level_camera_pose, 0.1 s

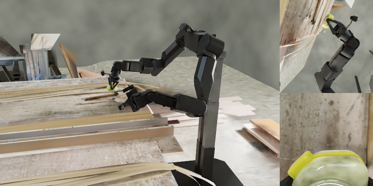R -210 666 1944, -28 94 -20, -25 13 96, 63. L -62 582 1519, -39 25 89, -42 -90 7, 98. Base. Camera 803, 0 34 94, 100 0 0
R448666736472594480475513596063 L484645630461525589458410507098 B500500500

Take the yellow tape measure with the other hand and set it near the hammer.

R443673745477597493481502598021 L484645629461525589458409507100
